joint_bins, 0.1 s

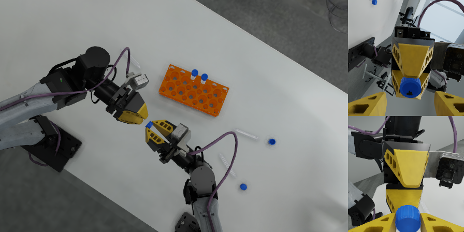R joints 42 84 27 64 -39 24, 209 18 235, 15 98 10, 94 -11 -33, 20. L joints -22 72 44 -4 70 -84, 216 57 240, -8 -98 -18, 40 -20 89, 41. Camera 211 -50 971, 8 5 -100, 55 -84 0

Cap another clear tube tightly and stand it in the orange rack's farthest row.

125 132 135 110 125 113 23 128 133 133 123 119 125 142
